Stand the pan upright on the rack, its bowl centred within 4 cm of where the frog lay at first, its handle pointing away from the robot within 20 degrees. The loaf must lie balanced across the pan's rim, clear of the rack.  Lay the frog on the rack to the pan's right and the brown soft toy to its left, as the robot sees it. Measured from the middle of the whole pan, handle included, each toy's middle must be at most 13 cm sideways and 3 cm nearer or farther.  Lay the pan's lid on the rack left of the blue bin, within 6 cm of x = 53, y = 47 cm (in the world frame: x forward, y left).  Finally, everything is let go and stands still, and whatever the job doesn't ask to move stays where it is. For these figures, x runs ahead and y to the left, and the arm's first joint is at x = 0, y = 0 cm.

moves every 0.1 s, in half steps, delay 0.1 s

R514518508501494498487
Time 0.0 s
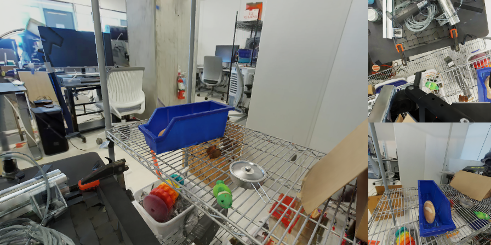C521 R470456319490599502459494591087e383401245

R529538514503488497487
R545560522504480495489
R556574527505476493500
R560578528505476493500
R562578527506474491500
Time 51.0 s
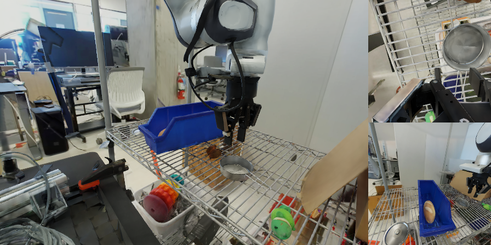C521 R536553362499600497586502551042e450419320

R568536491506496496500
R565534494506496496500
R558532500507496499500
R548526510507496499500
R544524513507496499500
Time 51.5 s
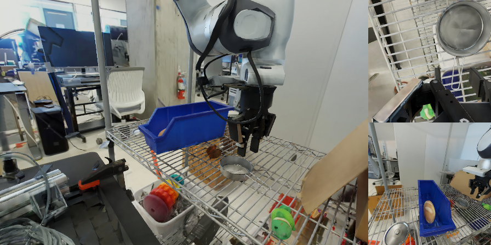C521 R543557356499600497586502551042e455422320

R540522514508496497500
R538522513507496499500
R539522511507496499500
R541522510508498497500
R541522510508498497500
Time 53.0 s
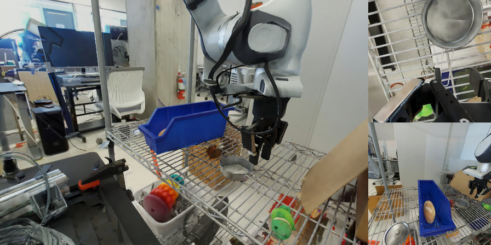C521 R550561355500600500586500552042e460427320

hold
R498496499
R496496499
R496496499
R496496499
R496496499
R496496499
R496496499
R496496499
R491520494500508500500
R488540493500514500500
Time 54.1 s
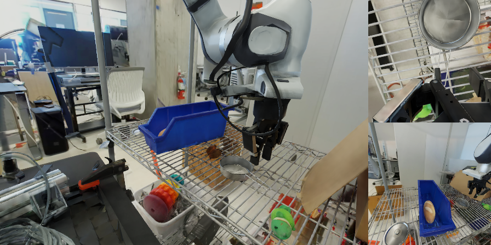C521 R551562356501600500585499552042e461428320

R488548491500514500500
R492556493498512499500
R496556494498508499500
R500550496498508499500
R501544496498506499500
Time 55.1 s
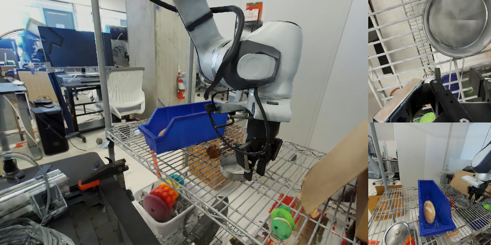C521 R548572354500600500588500548042e462433323

R511530504
R511526504
R511520504
R511516504
R511512504
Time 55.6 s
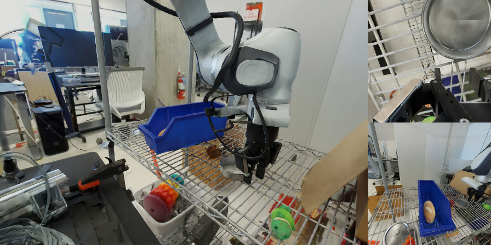C521 R548575354500600500588500547042e463434323

R509510504
R506508502
R502506501500502500460
R499502502500502500460
R500500500500500500460
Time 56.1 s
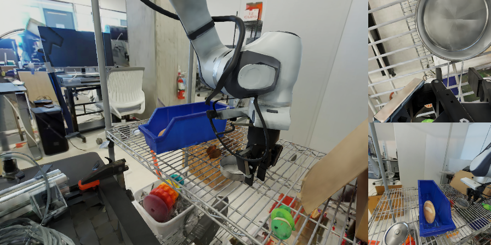C521 R549577355501600500589499546035e464436323

R500498500500500500469
R498498499500500500479
R498498499500500500481
R498498499500500500481
R498498499500500500481
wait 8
R498492499
R498488499
R498486499500496500490
R498484499500492500490
R496486499500486500490
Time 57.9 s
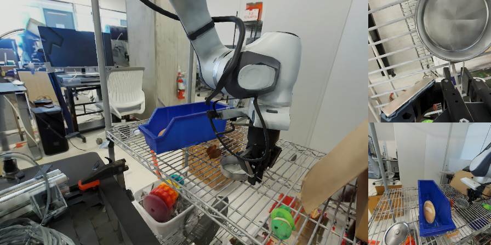C521 R550577355501600500589499546019e464436324

R494488498500478500490
R495490496500470500490
R493490495499464502490
R492490493499460502490
R492490493499458502490
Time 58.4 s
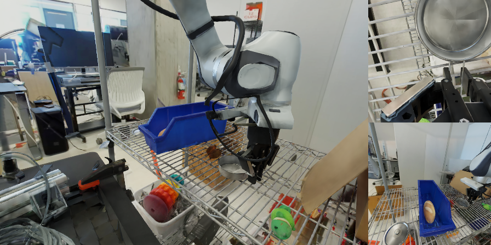C521 R550576356501600501583499556019e464436323

R492488493499458502490
R492488493500458500490
R490488492500456500490
R488490491499456502490
R487490488497456501490
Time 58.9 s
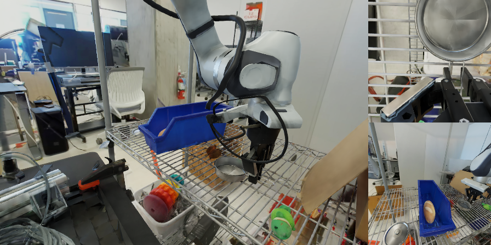C521 R550576356501600501567499574019e466435322

R487490488497458501490
R489490489499458502490
R487490490499458502490
R489490489500456500490
R488490487500456500490
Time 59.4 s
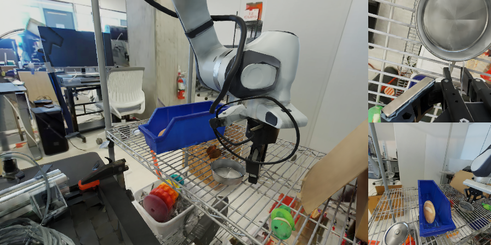C521 R549576356501600501549499587019e467435320

R487490488497456501490
R486490488497458501490
R487488488497458501490
R487490488499458502490
R488490487499456502490
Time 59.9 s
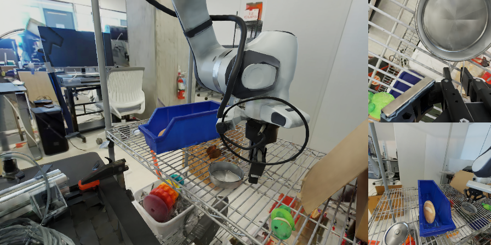C521 R549576356501600501527499596019e468434319

R488490487500456500490
R489490485498456499490
R488490487498458499490
R486490488497458501490
R487490488497456501490
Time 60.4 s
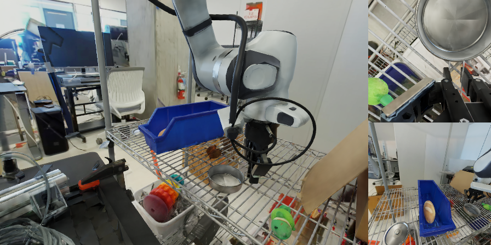C521 R548576356501600501504499600019e469433317

R488490487497456501490
R488492487497456501490
R489492485497458501490
R488492487498458499490
R488492487498458499490
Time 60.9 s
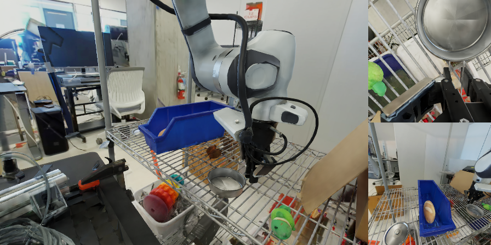C521 R548576356501600501480499598019e470433315

R488492487498456499490
R487492484497456501490
R489490485497456501490
R489490485497456501490
R489490485497456501490
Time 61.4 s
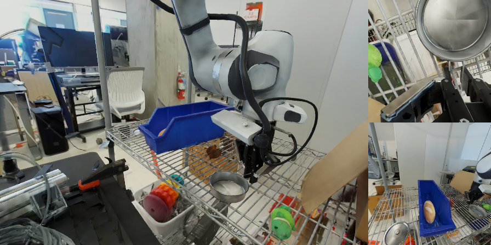C521 R547576356501600501458500591019e471432313

R488492487498458499490
R488492487498458499490
R489494485498460499490
R489492485497464501490
R489492485497470501490
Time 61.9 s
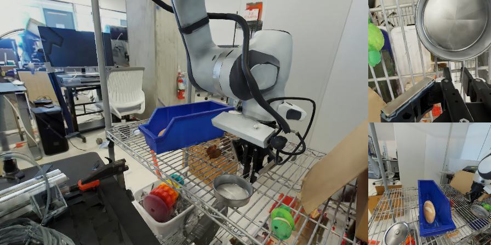C521 R547576356501600501439500579019e472431312

R491492486497474501490
R491496486497482501490
R491498486497486501490
R491502486498490499490
R491504486498492499490
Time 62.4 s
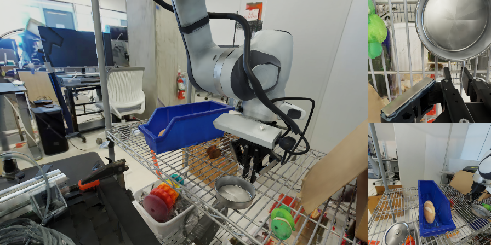C521 R546576356500600501432499573019e473431311

R491502486498492499490
R493502484497492501490
R495500485497492501490
R495500485497494501490
R495500485497494501490
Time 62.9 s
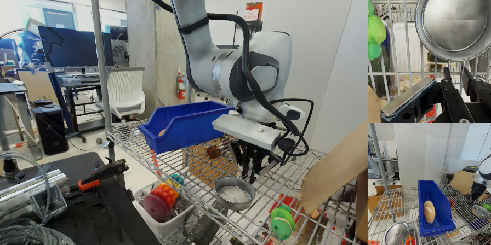C521 R546576356501600501431499573019e473431310

R494498487497494501490
R495498491
R493496495
R494496498
R496496500
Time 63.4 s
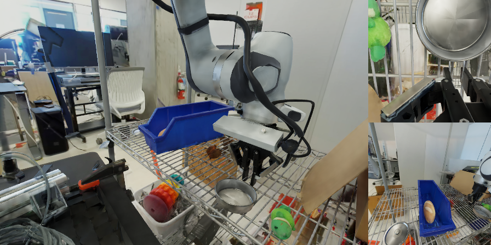C521 R546577354500600500429500571019e473431310

hold
hold
hold
hold
hold
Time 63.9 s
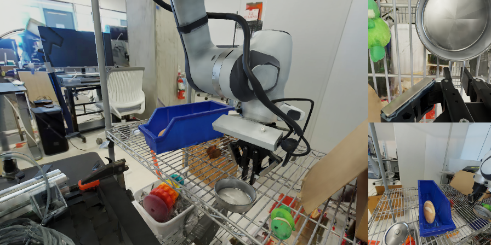C521 R545576354500600501429500570019e473430310

hold
R500502500500500500514
R500502500500500500514
R500500500500500500514
R500500500500500500507
hold
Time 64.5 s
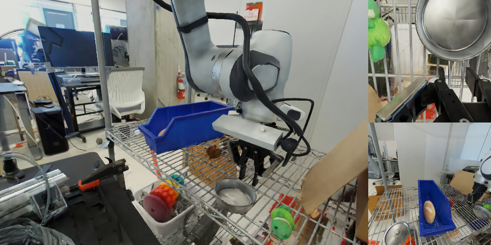C521 R545576354500600501429500570033e473430310

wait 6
R500476500
R500450500
R493430512500492500532
R485418522497484501532
R476434533497468501529
R470456542497458501520
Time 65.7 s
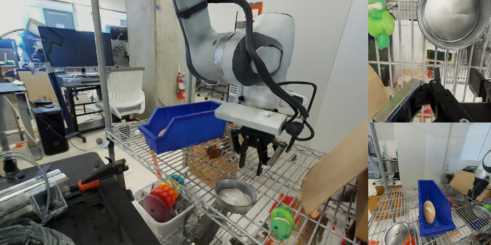C521 R546567357501600501426500567048e470426308

R468480547497452501512
R467496549497448501500
R470502553497448501500
R473502556497448501500
R478502560498446499500
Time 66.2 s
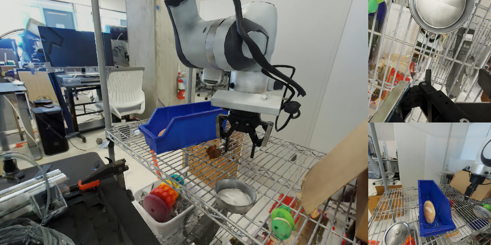C521 R539563366501600501409500542064e468423308

R482502562498446499500
R485502565498446499500
R487506566497448501500
R488508568496448500500
R490512569498448499500
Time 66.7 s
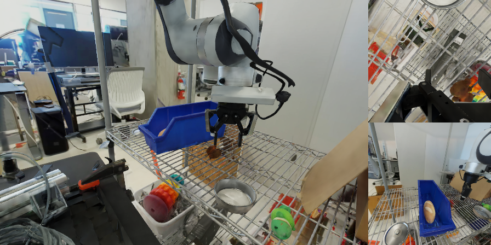C521 R533561376500600501400500509064e467423310

R491516572498448499500
R492518568498450499500
R497518555498462499500
R502518548497468501500
R503518542497472501500
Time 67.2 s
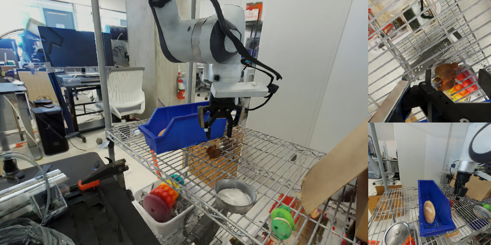C521 R529560386501600501402501479064e467425312

R506516539497476501500
R505516536498478499500
R506516535498482499500
R504516534500484500500
R504516534500484500500
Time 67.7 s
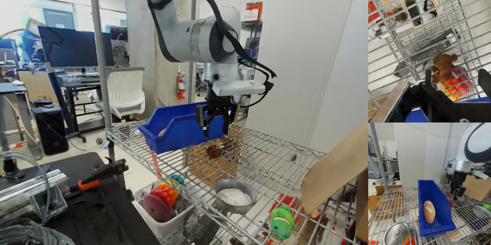C521 R528560390501600501406501465064e467427313

R504516532499484502500
R507518526497488501500
R508518523497492501500
R510518519
R510518517
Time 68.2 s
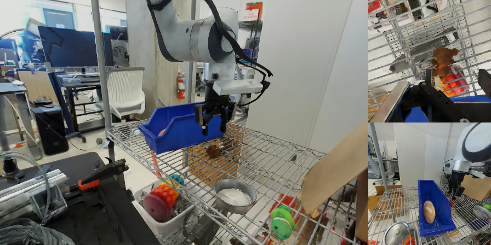C521 R527560393501600501409501459064e467428314

R511516515
R509516514
R509514514
R508510512
R506506507
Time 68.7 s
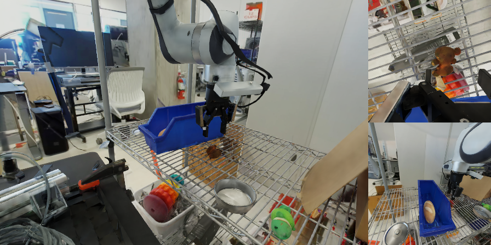C521 R527562394500600500409500458064e468430315

R503500503
R503498499
R501496496
R500496496
R500498496
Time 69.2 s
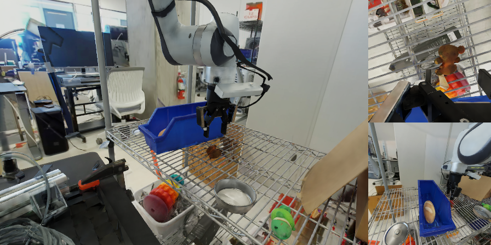C521 R528563395500600500409500458064e469432316

R500498496
R498498495
R497498497
R497496497
R497496497
R497496497
R497496497
R499516497500502500500
R498534499500504500500
R497562501500506500500
R499588508503508499500
R501590513504510500500
R507582520505510498500
R512566524506508496500
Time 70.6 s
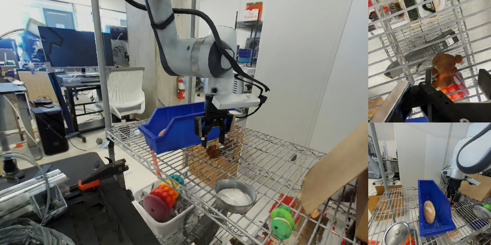C521 R526572392499600498409498459064e470435318

R516552526506508496500
R516536526506506496500
R516524524506506496500
R516518524506506496500
R515514521506506496500
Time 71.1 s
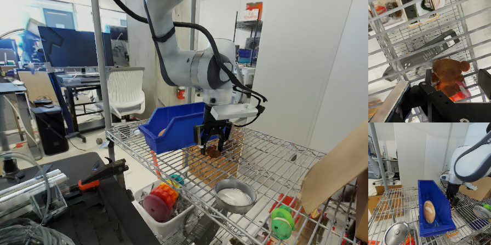C521 R526578393499600497409498460064e471440320

R513514520506506496500
R511516520506506496500
R509516516505504498460
R506512511503502497460
R504508506503502499460
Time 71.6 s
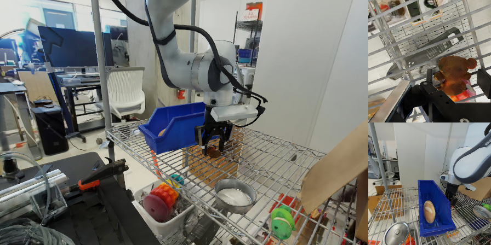C521 R528579395500600500408500461057e471441320

R503500503502500501460
R500498500500500500460
R500496500500500500460
R498498499500500500460
R497498497500500500460
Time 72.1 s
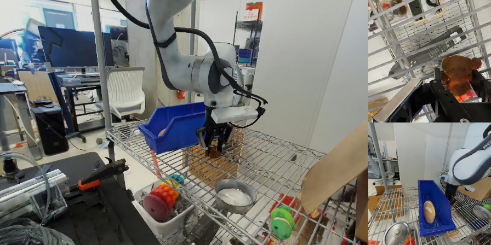C521 R528580396501600500408501462042e471442320

R497498497
R497498497
R497498497
R497498497
R497472497
R498446495
R495430474499510502490
R489420452499520502490
R482436422499534504490
R478454399498544506490
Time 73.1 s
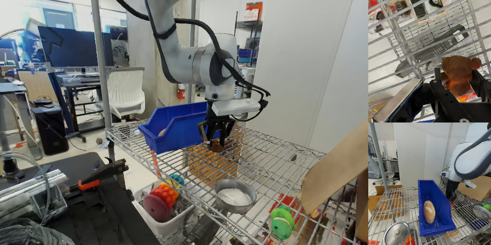C521 R530573395503600501406503467042e470438319

R475472386498550506490
R475482386500552504490
R472486387500554504490
R471484389503554503490
R473490396503552503490
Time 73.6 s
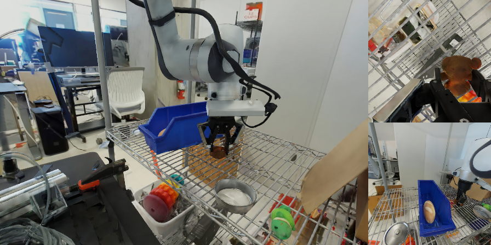C521 R529571378502600499400502497042e468429313

R474494408503546503490
R476496430503534503490
R479506455501522503490
R484512476501512503490
R486516488501506503490
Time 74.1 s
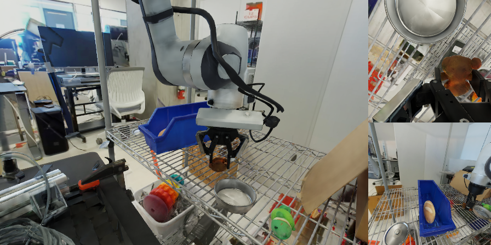C521 R527573365501600499402502519042e467424310

R490520492
R493522495
R495524496
R497526497
R499524497
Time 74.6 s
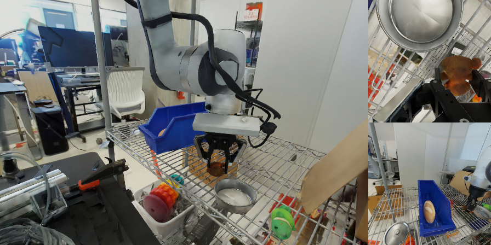C521 R526576364501600499402501520042e468425311

R498522499
R500516500
R502510501
R504506501
R504504501
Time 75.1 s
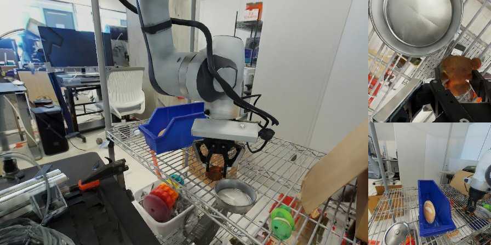C521 R525578363501600499402501520042e469427311

R503504503
R503504503
R503504503
hold
hold
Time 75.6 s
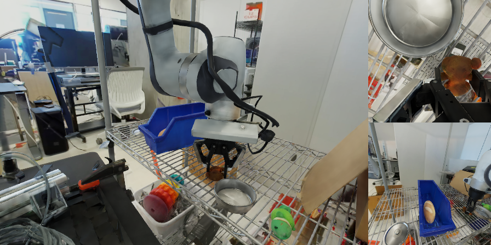C521 R526579364500600500402500522042e469427312

hold
hold
hold
hold
hold
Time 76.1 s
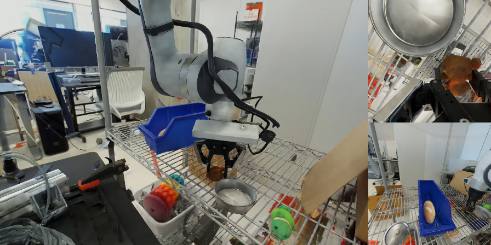C521 R526579364500600500402500521042e469428312

R498498499500500500518
R498498499500500500518
R498498499500500500518
R498498499500500500512
hold
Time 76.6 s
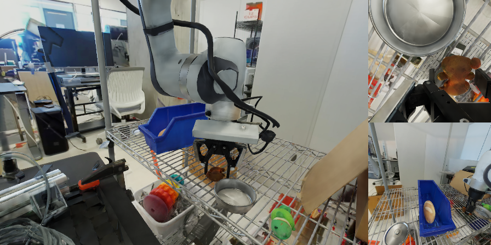C521 R526579364500600500402500521058e469427312

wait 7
R499470497
R499444497
R495408502500506500528
R486382503499510502528
R473390504499526504525
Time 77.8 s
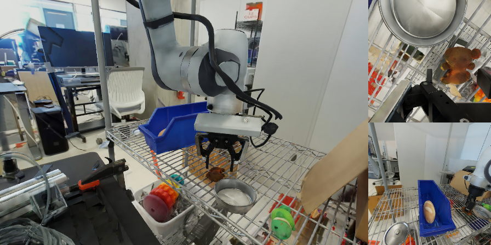C521 R528573366502600502402502522066e467425311

R466406504496540505517
R461430506496550505508
R461446506496556505500
R462454508496558505500
R466456510496560505500
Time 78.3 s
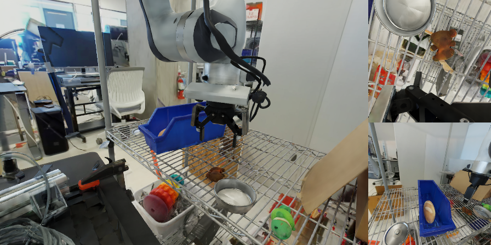C521 R525558370502600503410501545087e459416309

R468454511496560505500
R467452513496560505500
R469452513496558505500
R468452515496558505500
R470454516496560505500
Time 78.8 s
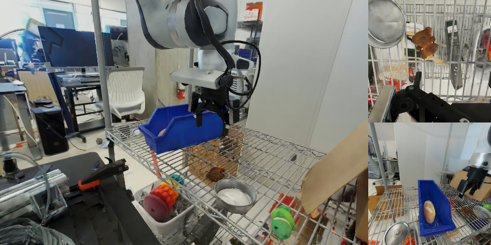C521 R521551375502600503431499573087e453413310

R471458519494560504500
R472460521494560504500
R473464524496560505500
R472468527496560505500
R472472527496560505500
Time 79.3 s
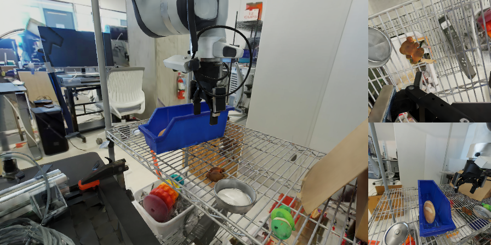C521 R516545381502600503461498592087e448410311

R471476529496560505500
R471478534496560505500
R471482536495560507500
R470486537493558506500
R469492539494558504500
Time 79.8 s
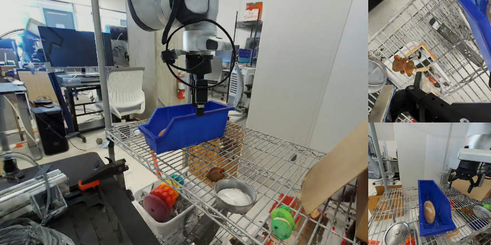C521 R511541389502600503495497600087e444410313

R470498542494560504500
R472506543494560504500
R474510543494560504500
R476510544494560504500
R477510547494560504500
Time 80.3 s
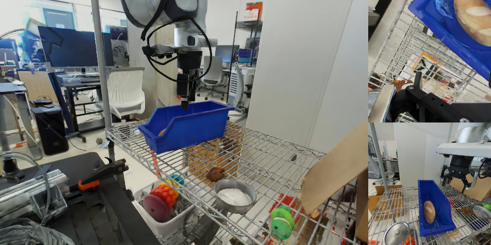C521 R505539397502600504530496595087e440411316

R477510547494560504500
R477510547494560504500
R477510547492560503500
R475510546492560503500
R478514545492560503500
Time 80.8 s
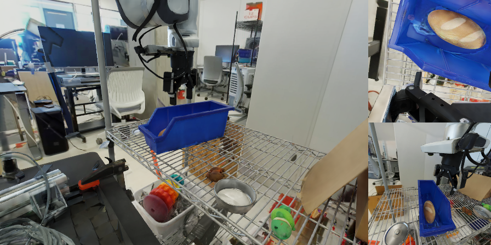C521 R499539406502600504561496579087e437414321

R479518541494560504500
R482538538494554504500
R483554536494548504500
R490576524492534503500
R498586516492522503500
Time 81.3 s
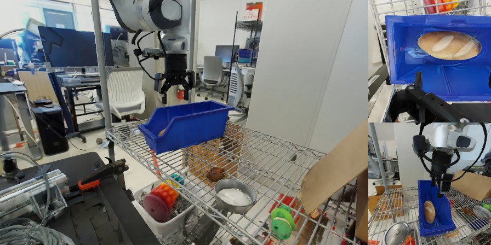C521 R494543414501600503582497557087e435418326

R507586509493514501500
R512576509496510500500
R511564511498506499500
R511544511
R506536511
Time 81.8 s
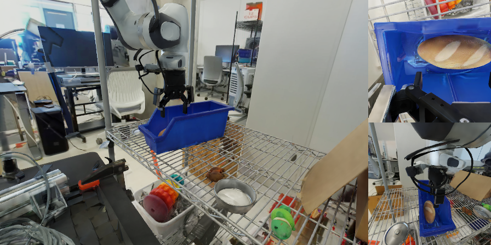C521 R493555414501600500585499552087e435425332

R504532510
R504532510
R503534508
R503534508
R503534508
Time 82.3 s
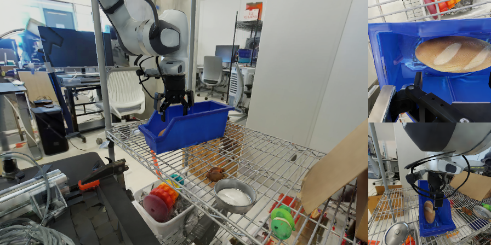C521 R493559415501600500585499552087e436428334

R505532509
R505526509
R505522509
R505516509
R503514508
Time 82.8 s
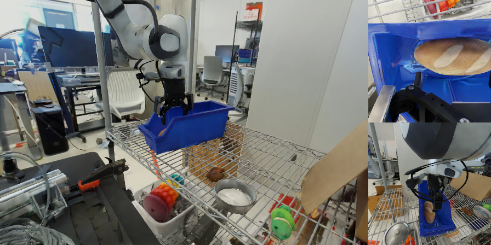C521 R494561415502600500585499552087e436429335

R503514508
R503514508
R504514506e522510500
R505510504e520508499
R504506501
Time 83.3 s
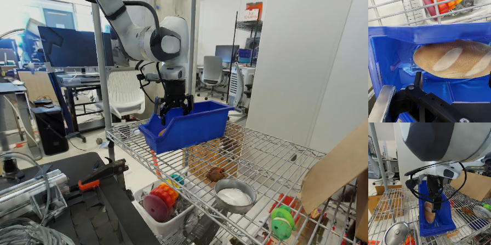C521 R493563416500600501586499551087e437430335

R504500500
hold
hold
R497498497
R500498496
